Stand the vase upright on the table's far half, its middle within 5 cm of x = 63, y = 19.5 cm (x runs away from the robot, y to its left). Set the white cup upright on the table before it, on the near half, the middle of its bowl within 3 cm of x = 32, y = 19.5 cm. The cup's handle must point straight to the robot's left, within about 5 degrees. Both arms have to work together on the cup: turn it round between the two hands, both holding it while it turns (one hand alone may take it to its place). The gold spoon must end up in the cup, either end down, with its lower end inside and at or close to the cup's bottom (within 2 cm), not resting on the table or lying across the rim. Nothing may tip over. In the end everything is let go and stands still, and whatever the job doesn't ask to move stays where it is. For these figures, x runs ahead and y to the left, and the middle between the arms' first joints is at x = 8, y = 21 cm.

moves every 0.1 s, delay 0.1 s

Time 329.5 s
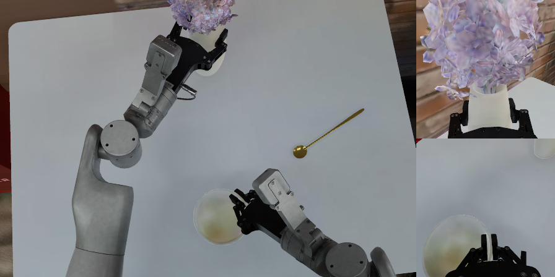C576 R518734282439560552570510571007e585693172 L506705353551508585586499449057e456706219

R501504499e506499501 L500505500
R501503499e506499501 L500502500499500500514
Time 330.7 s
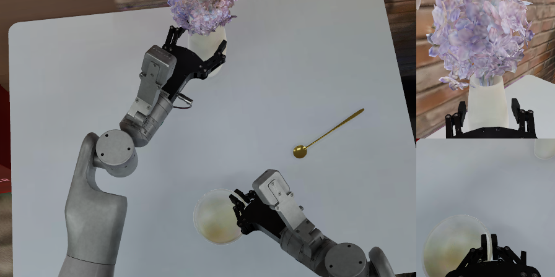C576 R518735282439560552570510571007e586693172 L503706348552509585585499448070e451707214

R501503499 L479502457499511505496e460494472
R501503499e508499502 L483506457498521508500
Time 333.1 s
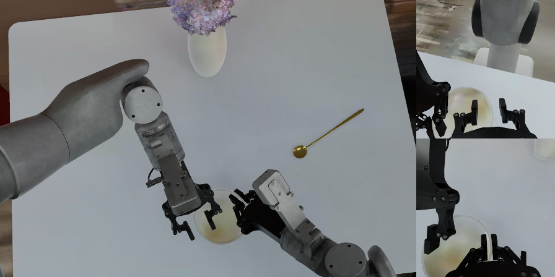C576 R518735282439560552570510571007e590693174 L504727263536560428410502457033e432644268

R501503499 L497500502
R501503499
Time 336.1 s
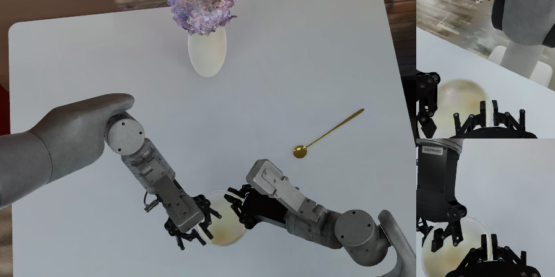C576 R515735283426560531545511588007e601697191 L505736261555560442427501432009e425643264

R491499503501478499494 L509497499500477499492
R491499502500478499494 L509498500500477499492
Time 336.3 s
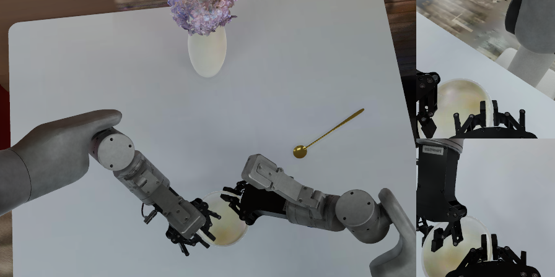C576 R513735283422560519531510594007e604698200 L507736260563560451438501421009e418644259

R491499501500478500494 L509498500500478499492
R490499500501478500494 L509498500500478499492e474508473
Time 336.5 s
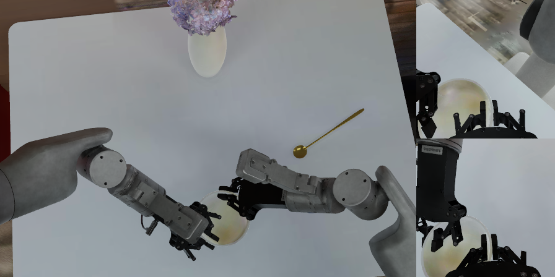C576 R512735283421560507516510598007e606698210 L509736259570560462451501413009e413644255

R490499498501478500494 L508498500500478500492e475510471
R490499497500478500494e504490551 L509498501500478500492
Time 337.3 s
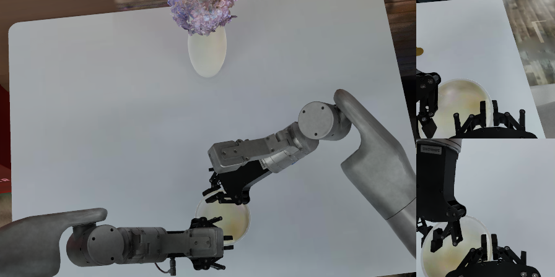C576 R504735281432559457454511588007e603689250 L516736260578561512514501401009e400652238

R494499494502477499493 L508498507500477499492
R496501495501481499493 L506500507501482499492
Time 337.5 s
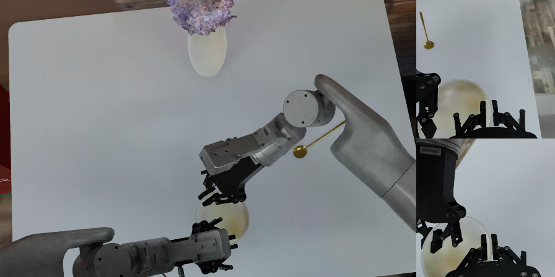C576 R503735280439560447441510580007e601683259 L518736261576561525530501405008e400656235

R497503495501485499493e484474532 L504502506501487499493
R498503497501492499523 L502502504500493500522
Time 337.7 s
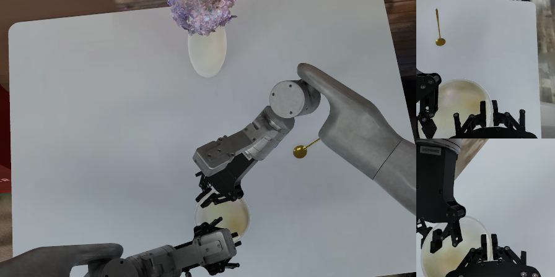C576 R502735279443559443435510575007e599679265 L519736262574560531537501407008e400658235

R499502497501497499523 L500502502500498501522
R499500497500499500519 L499501501500500500518
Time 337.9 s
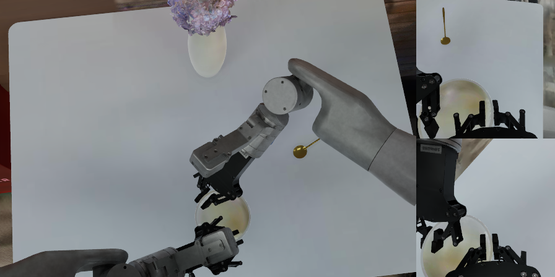C576 R503736279447561441432511572024e598676268 L519736262572560533541502409025e401660235

R497498498500499501505 L500499501500500500505
R498498498
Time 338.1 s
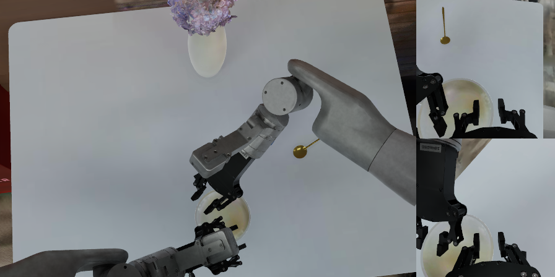C576 R503736279447561441432511573028e598676268 L519736262573560533541502409029e401660235

R497498497
R498498497
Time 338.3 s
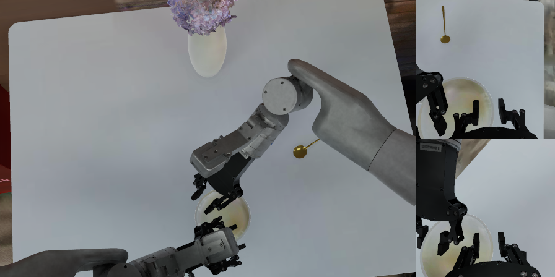C576 R503736279447561441432511572028e598676268 L519737262572561533541502409029e401660235

R498487498 L501488500
R499476499 L500477500
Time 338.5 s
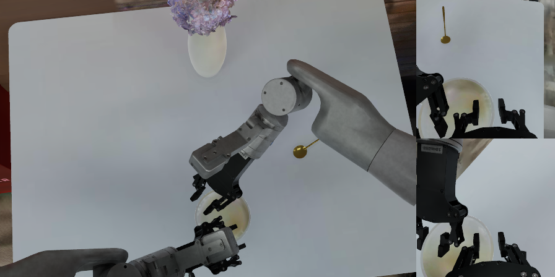C576 R502736278447560440431511572028e598676268 L519736262572561533541501409029e400659235

R502478504501506500500 L498478500501506500500
R504485507501513500500e528482496 L496484498501513500500
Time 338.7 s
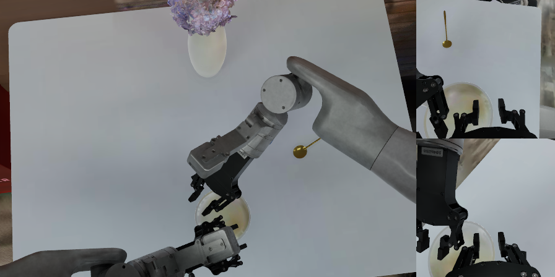C576 R502731278446560441432510573028e600674268 L519731262573560532539501408029e399657234

R509493508500523500500e540484484 L490492498501522500500
R514499511501529499500 L486499499501528500500e496484500
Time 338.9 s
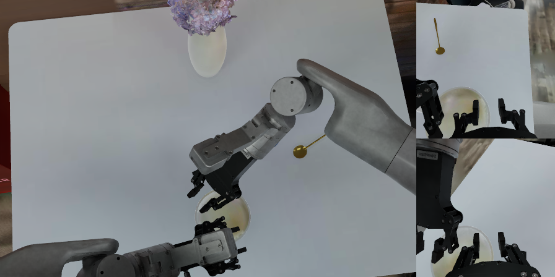C576 R501728279439560448442510581028e605672266 L519728260577560522527501404029e398653234

R516502507500531499500 L483502503501529501500e501489507
R516503503499531499500 L484501504501528501500
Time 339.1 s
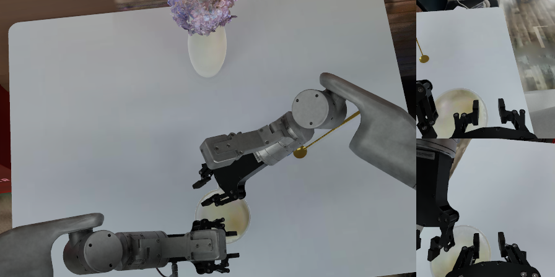C576 R503727282429560464461509591028e614670260 L516728258580559504505501400029e398650234

R517503501499530499500 L486501506502529501500
R518504500499530499500 L486501506501530501500
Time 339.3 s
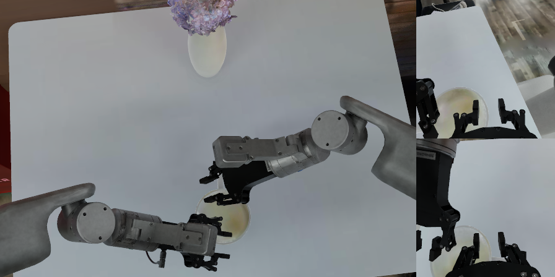C576 R506727284423560480482509598028e622669253 L513728258579559487484501401029e399648238

R518504498499531500500 L487501508501530501500
R517504496498531500500 L487501508501530500500e526506531
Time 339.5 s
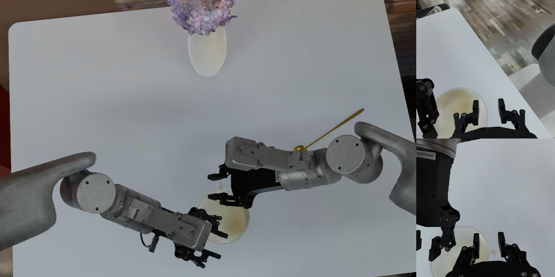C576 R509727285420560499505508600028e628667245 L510728258575559470462501407029e403647244

R517504493498530499500e517496464 L488501509501531500500e531509531
R516504492498530499500e512500467 L490502509501530500500
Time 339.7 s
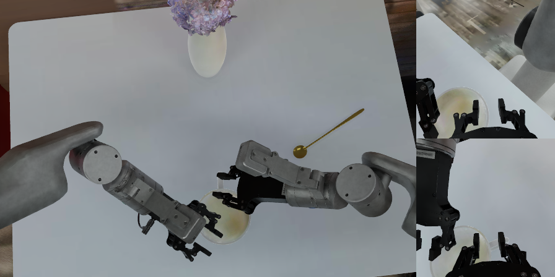C576 R512727286421560517527509596028e632665238 L507728259566559454442501419029e409648251

R514504487497530500500 L492502511501530500500
R513504487498530500500 L492501511500530500500
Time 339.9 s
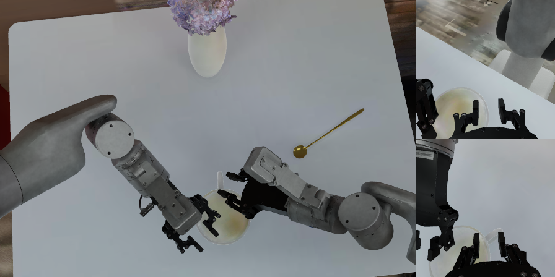C576 R516727285430560538553509584028e634666231 L504728261551559437421502438029e419650259

R509503487498523500500 L496501510501524500500
R504502487498517501500 L497502508501517501500e550468530
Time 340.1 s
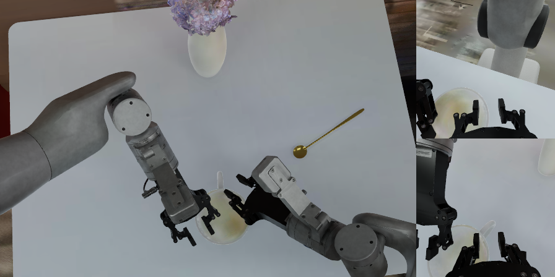C576 R518728283438560550568509573028e634668228 L504728262540558429412503453029e429648265

R501501493499509501500 L494502506501509503500e532474518
R498501494 L494503505502503503500
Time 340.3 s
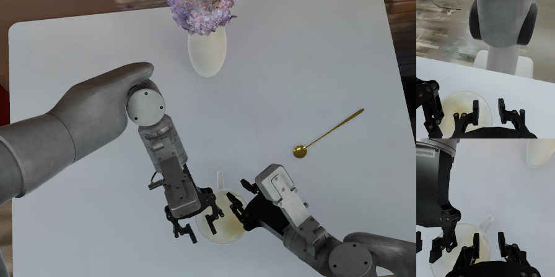C576 R519728282442560555573510568028e633670226 L503728263533560427408502460029e435644269

L498501501
hold
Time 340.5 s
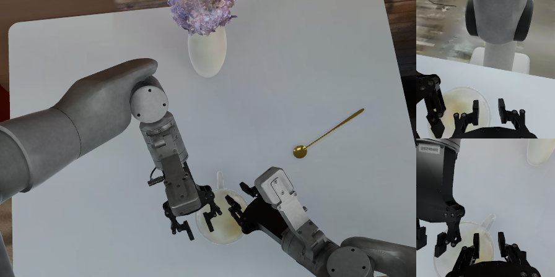C576 R519728282442560554573510567028e633671226 L502728264533560427408502461029e436643269

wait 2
R500507500 L500508500
R501515500 L501515500
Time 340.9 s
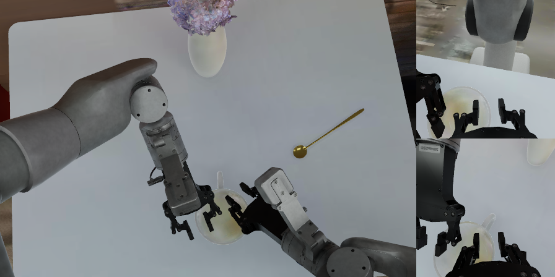C576 R518728282442560555573510567028e633671226 L502729264533560427408502460029e436644269

R502520500 L502519499
R502520500 L502519499e514507504
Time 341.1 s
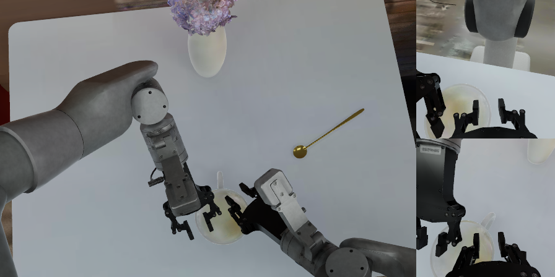C576 R519732282442560555573510567028e632672225 L502732264533560427408502461029e438645270

R501514500 L501514499e513503504
R501509499 L499509500
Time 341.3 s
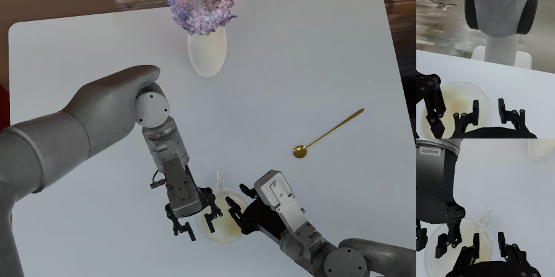C576 R519735282442560555573510567028e632673225 L503736263533560427408502461029e440646270

R500504499499500500471 L500503501500500500471
R500503500499500500471 L501501500500500500471
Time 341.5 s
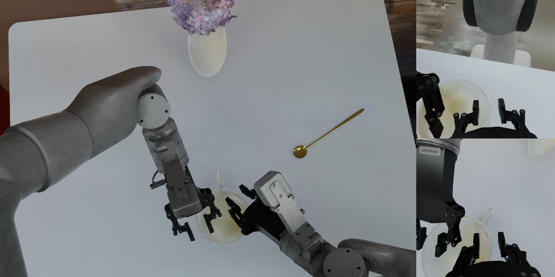C576 R519735282442560555573510567023e631673225 L502736264533560427408502461024e440646270

R500502500500499500482 L501501500500500500482
R501502500500499500494 L500501500500500501493
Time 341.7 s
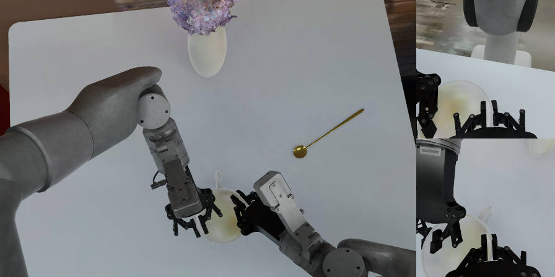C576 R519736282441560554573510567006e631673225 L503736264533560427408502460008e441646270

R501502500500500499494 L500501500500500500493
R501501500500500499494 L500501500500500500493
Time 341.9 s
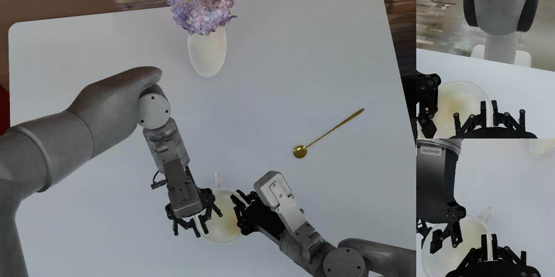C576 R519736282441560554573510568006e631673225 L503736264533560427408502460008e441646270

R500500501500496500494 L501499498500496500493
R498498501500491500494 L502497497500492500493
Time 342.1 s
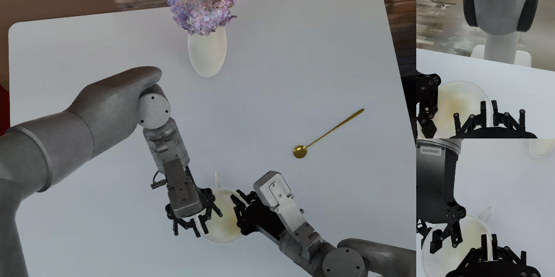C576 R519736282441560554572510568006e632673225 L503736264533560427409502460008e440646270

R496498502500485500494 L504497495500485500493
R494498503500481500494 L505498495500481500493
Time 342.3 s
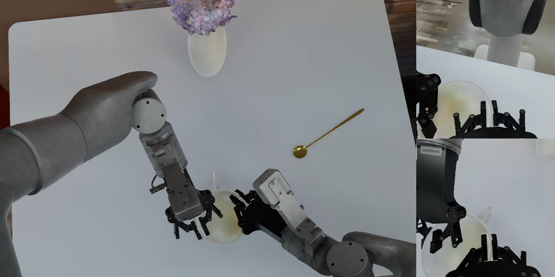C576 R518736282435560547564511576006e633670227 L504736262541560431413502450008e435644269

R493498504501480500494 L506498495500479500493
R492498503501480500494 L506498496500479500493
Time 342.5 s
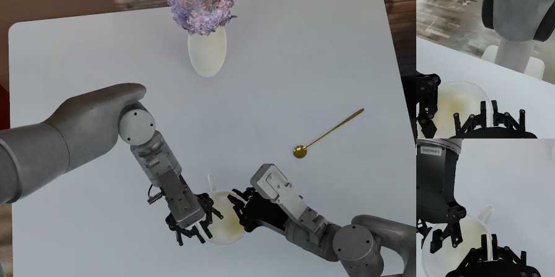C576 R517736282430560539556511582006e633669229 L505736261548560436419501441008e431643267

R491498502501480500494 L506497496500480500493e461505477
R491498502501480500494 L506498497500480500493e461509473
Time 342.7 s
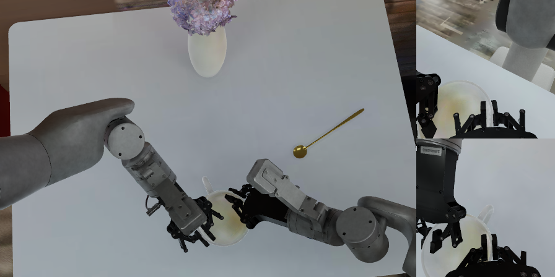C576 R515736283425560526540510591006e633668232 L507736260558561445431501428008e423643263

R491498501500479500494 L507498497500478499493
R490498501500479500494 L507498498500478499493
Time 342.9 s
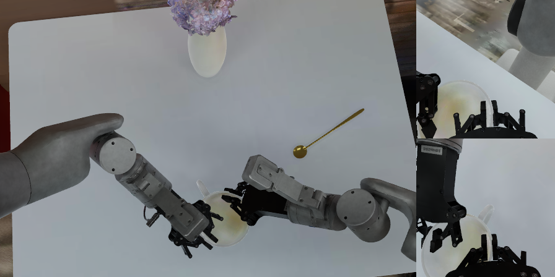C576 R514736282422560518529510595006e632668235 L508736259564560452439501420008e417644259

R490498500501480500494e486511517 L506498499500479500493
R490498500501480500494e485512518 L507498499500479500493e475508473
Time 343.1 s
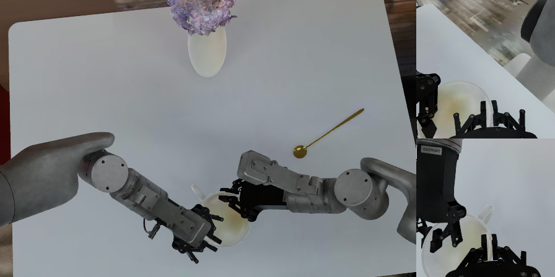C576 R512735282420561503511510599006e629670239 L510736258572560465456501410008e411645253

R490499498500480500494 L507499499500479500493e476511472
R490499498500480500494 L507499501500479499493
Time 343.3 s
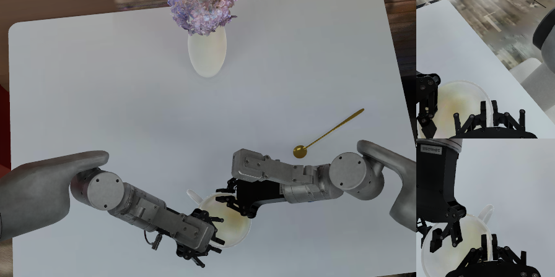C576 R510736282421561494501510599006e626672242 L512736258575560473466501406008e408646250

R490498498500480500494 L507498502500479500493
R490498497500479501494 L507498502500479500493
